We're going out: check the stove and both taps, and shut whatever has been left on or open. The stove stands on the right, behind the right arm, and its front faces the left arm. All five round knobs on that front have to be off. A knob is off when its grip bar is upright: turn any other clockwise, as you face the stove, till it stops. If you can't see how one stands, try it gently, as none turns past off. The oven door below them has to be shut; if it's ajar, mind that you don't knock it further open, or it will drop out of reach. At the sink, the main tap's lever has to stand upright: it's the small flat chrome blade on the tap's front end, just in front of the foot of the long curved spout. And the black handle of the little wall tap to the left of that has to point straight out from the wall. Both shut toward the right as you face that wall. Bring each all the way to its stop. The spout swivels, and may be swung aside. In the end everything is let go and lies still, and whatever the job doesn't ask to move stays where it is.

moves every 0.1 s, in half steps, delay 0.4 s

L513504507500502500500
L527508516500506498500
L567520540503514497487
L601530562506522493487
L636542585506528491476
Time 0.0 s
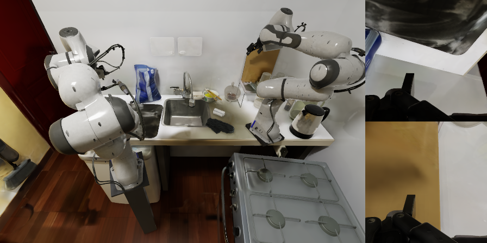C543 R622628565484586548406501466089e658588417 L372630473482587546406499465089e437588337

L655548595507530489486
L663552601505530487475
L665554604505530487484
L662554605505530487475
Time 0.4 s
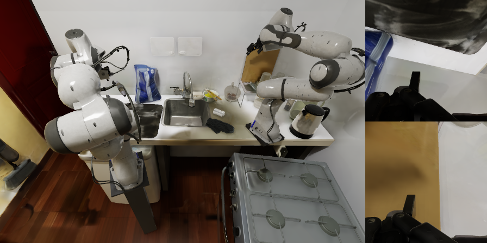C543 R622628565484586548406501466089e658588417 L380633478487587548404500473077e434587337

L662556605503530486482
L660560609503530486479
L659564613503530486488
L653568620503532486481
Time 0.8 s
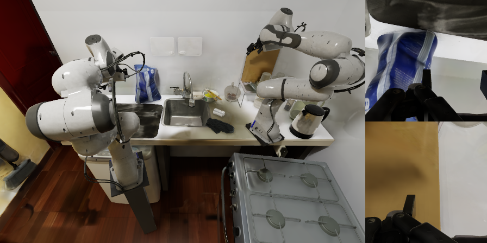C543 R622628565484586548406501466089e658588417 L404640492500585552401505491053e423580341

L649572627501534488491
L636578630500532490486
L626582632502530492494
L605578623503526495492
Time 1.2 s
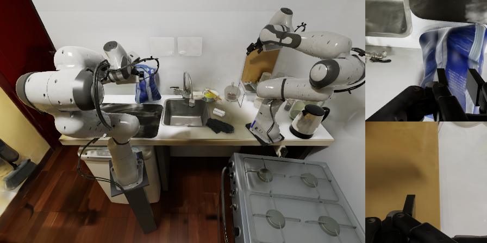C543 R622628565484586548406501466089e658588417 L428649505514583554401512507028e413569358

L587570611505522497500
L574560599504520499495
L567548593506518499500
L572548597507518497494
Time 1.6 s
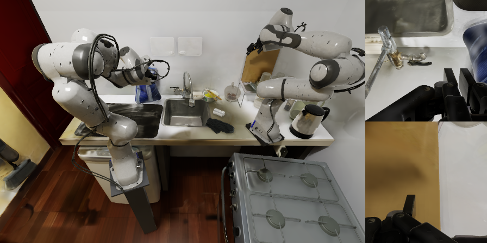C543 R622628565484586548406501466089e658588417 L449660520529581551405519524013e409561386

L581554601507522497500
L583558601505522495495
L581558601505522495500
L565546585505516497500
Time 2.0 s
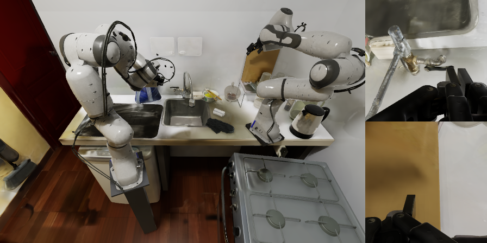C543 R622628565484586548406501466089e658588417 L460671531535580549408521533007e418561408

L548532569505512497500
L530514546505508497500
L518500529503504495500
L512492517501504494498
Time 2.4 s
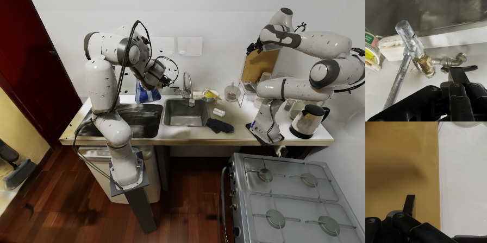C543 R622628565484586548406501466089e658588417 L471679542542578546412521543002e431566420

L509488512501502494498
L510490510501502494498
L508490508501502494498
L507494506
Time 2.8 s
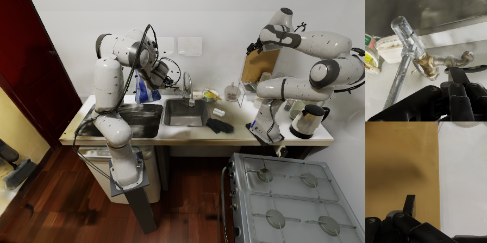C543 R622628565484586548406501466089e658588417 L475684548542578546413520545002e437570426

L505496503
hold
hold
hold
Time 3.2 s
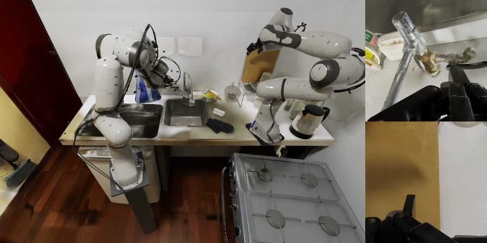C543 R622628565484586548406501466089e658588417 L475682549544577546414521546002e437570427

hold
hold
hold
L498506510500496502498
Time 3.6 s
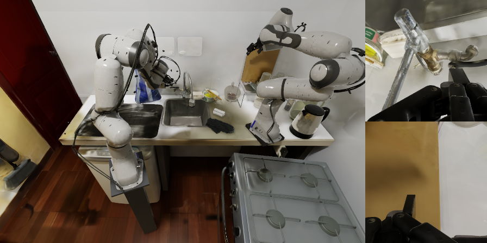C543 R622628565484586548406501466089e658588417 L476682549545577546414522546002e437570427

L495510521497494503498
L490524553495484505498
L487538581492474508498
L483552607489466512498
L480560623488460516498
L481558619490462516498
L483550609492464515498
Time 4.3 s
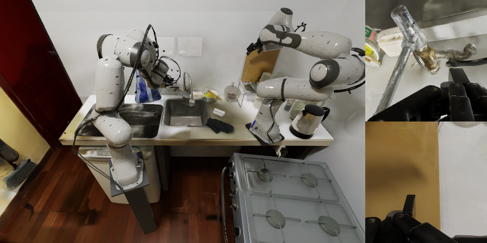C543 R622628565484586548406501466089e658588417 L476683552544577547413523544002e439572429

L491534584497472514498
L496520563500480510498
L501506539500486508498
L500498525501492506498
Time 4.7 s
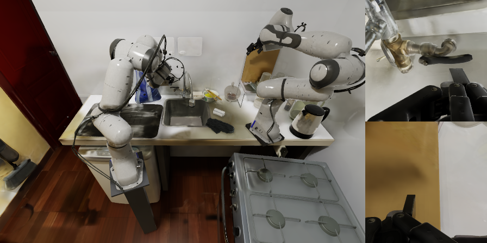C543 R622628565484586548406501466089e658588417 L473691566533582547406522528002e446580438

L499492514501494504498
L500490508501496504498
L499490506501496504498
L499492506501496504498
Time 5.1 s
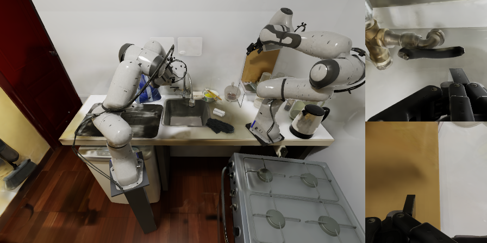C543 R622628565484586548406501466089e658588417 L472695574526584548404519520002e452588444

L499494504
L500496502
hold
hold
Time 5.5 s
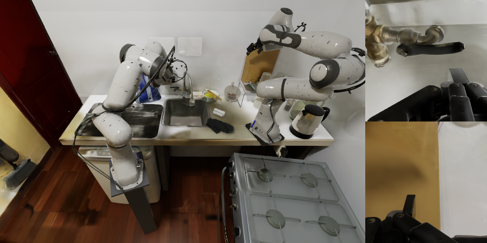C543 R622628565484586548406501466089e658588417 L472695575525584549404518519002e452588444

hold
hold
hold
L501510502
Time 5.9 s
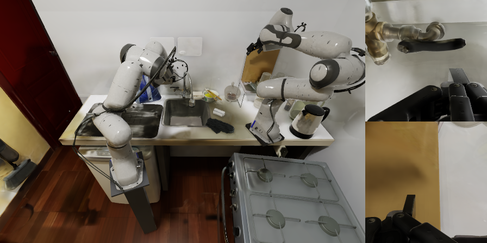C543 R622628565484586548406501466089e658588417 L472694576524584549403517518002e453588444

L503520507
L506532512
L508542518
L510542521
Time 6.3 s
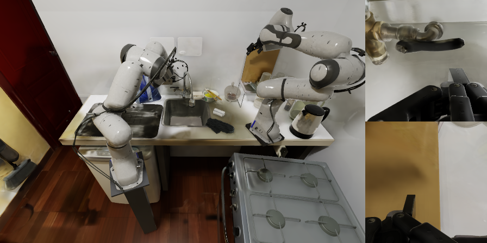C543 R622628565484586548406501466089e658588417 L472694576523584549403516518002e453589444

L510538521
L506524508501502494498
L506512493504506493498
L507502477504510493498
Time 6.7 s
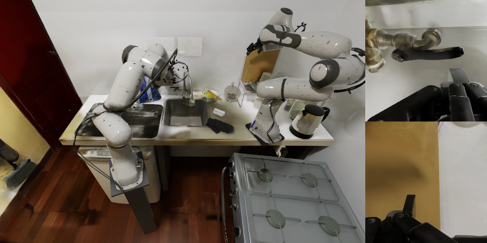C543 R622628565484586548406501466089e658588417 L472699576522585549403515518002e454591445

L507496463506514493499
L509492451506518493498
L512488439504520493498
L518486432504522493498
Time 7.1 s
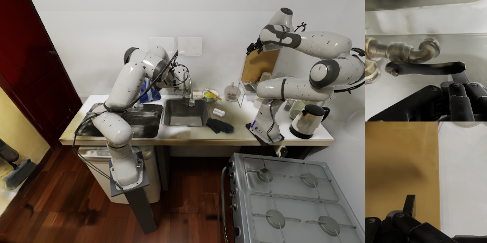C543 R622628565484586548406501466089e658588417 L473703577522585549403515518002e454593448

L523484429504522493498
L528484431504524493498
L532484433504524493498
L535484438504524493499
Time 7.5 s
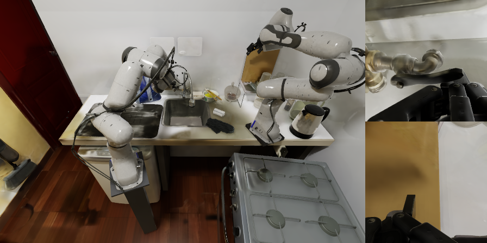C543 R622628565484586548406501466089e658588417 L474705574525583550404515524002e452592448

L535484445504524491498
L536484451504522491498
L537482457504522491498
L533482464504516493499
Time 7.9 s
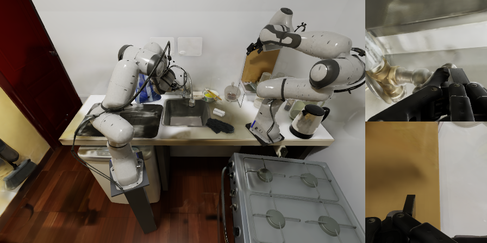C543 R622628565484586548406501466089e658588417 L477705567531582548407516533002e449588446

L530482470502512492498
L525482473502510492498
L518482477500508492499
L518480477500508492499
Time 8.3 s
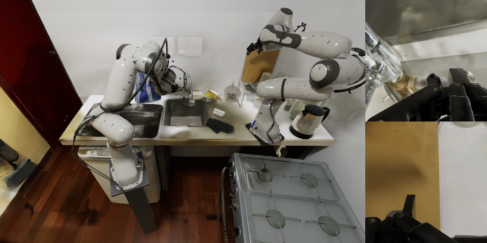C543 R622628565484586548406501466089e658588417 L481705563535581547410516540002e448587445

L518480477500508492499
L518480477500508492499
L517480479502508492499
L516482485501506494499
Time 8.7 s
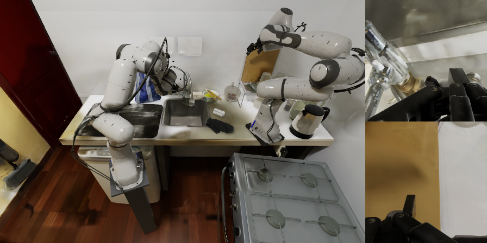C543 R622628565484586548406501466089e658588417 L482705563536580547411516542002e448586445

L517484490501506496499
L519488496
L519490498
L520492501
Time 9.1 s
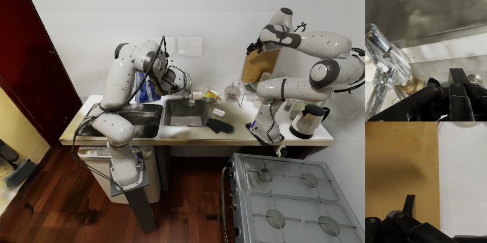C543 R622628565484586548406501466089e658588417 L482704561538580546411517543002e446585444

L520492503
L520492503
L520492503
L520492503
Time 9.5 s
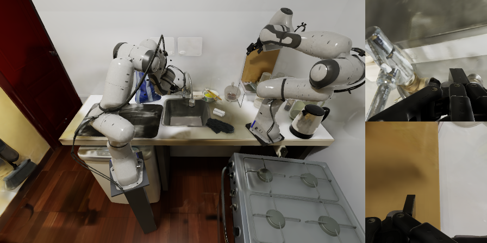C543 R622628565484586548406501466089e658588417 L481704560539580546412518544002e445584444

L520492503
L520492503
L520492503
L509490490
L495486478
L488486464501504494499
L477488456503508495499
L485500458507518489499
L489514460509528486499
L492530465513536480499
L491542469515542479499
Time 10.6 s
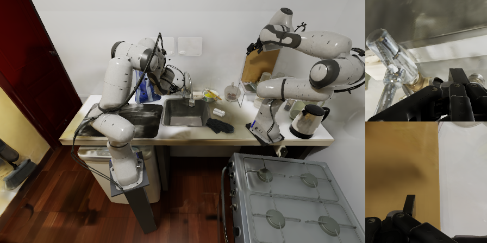C543 R622628565484586548406501466089e658588417 L482701557542578546413519546002e443582442

L488548473515542479499
L487550476515538481499
L483552486511528488499
L479556493505518495499
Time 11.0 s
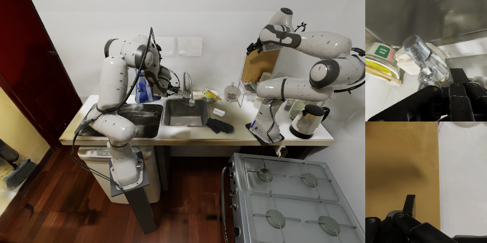C543 R622628565484586548406501466089e658588417 L487699549559569541426526562002e438578440

L477558501500508502499
L474556504496502507499
L472556508496498509499
L469556511493496511499
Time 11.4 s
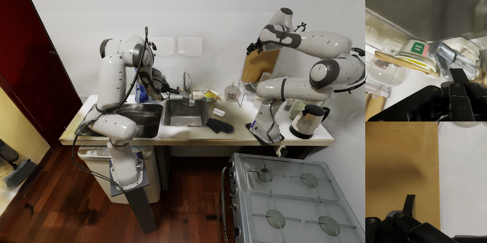C543 R622628565484586548406501466089e658588417 L489698545577556532446529579002e434578442

L467556511493496511499
L464556512493494511499
L466552513493496511499
L475540513496496509499
